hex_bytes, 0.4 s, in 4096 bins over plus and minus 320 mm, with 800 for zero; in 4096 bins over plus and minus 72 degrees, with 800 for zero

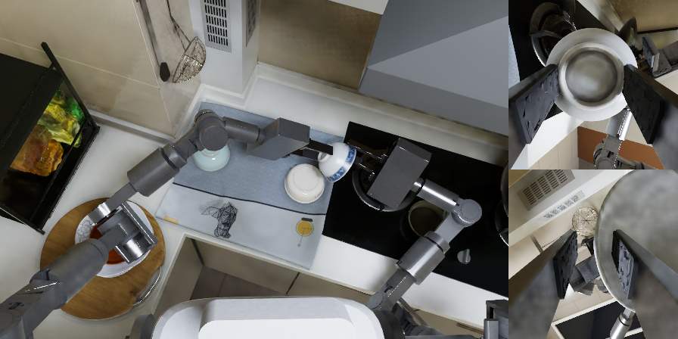R 261 998 495, -86 0 52, -25 88 -41, 28. L 192 1017 495, 90 44 -3, 43 -89 -14, 49. Camera 1244, 2 92 40, 100 -2 0

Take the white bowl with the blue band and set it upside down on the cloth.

80E8087C97FE7FC801B307F7801806800800800E7F
